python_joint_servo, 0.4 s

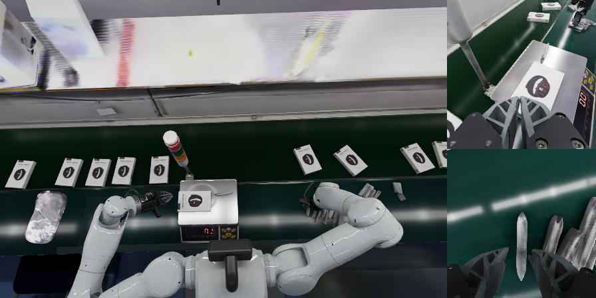R joints -123 43 66 -112 146 23 -8, 253 -425 39, -1 0 -100, -27 -96 0, 31. L joints -9 25 7 -127 -51 27 -59, 293 255 239, 35 -65 -67, -88 -47 0, 0. Camera 50 6 1267, 41 0 -91, -3 -100 -2
right.servo_j([-2.145, 0.742, 1.147, -1.959, 2.545, 0.410, -0.132])
right.gripper.move(0.031)
left.servo_j([-0.150, 0.441, 0.130, -2.221, -0.898, 0.464, -1.029])
left.gripper.move(0.000)

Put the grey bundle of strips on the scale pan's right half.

right.servo_j([-2.205, 0.712, 1.184, -1.936, 2.536, 0.384, -0.147])
right.gripper.move(0.028)
